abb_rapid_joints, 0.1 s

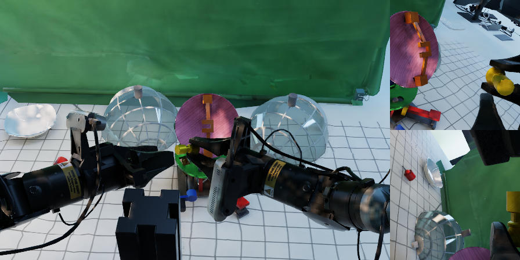R joints 33 77 -35 -41 -40 -36, 279 -9 250, 53 84 -11, 37 -12 92, 21. L joints -37 60 -31 46 -20 -69, 246 50 266, 62 -77 -17, -65 -62 44, 34. Camera -228 -36 718, 76 5 -64, 6 -100 0
T_ROB_R: MoveAbsJ [32.8,77.2,-35.4,-41.3,-39.6,-36.5], vmax, fine, tool0;
T_ROB_R: g_MoveTo 20.7;
T_ROB_L: MoveAbsJ [-36.8,59.9,-31.4,46.5,-20.4,-68.5], vmax, fine, tool0;
T_ROB_L: g_MoveTo 34.4;

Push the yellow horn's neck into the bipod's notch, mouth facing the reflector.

T_ROB_R: MoveAbsJ [32.8,77.2,-35.4,-41.3,-39.5,-36.5], vmax, fine, tool0;
T_ROB_R: g_MoveTo 13.9;
T_ROB_L: MoveAbsJ [-38.2,65.4,-34.2,39.5,-22.1,-61.4], vmax, fine, tool0;
T_ROB_L: g_MoveTo 34.9;
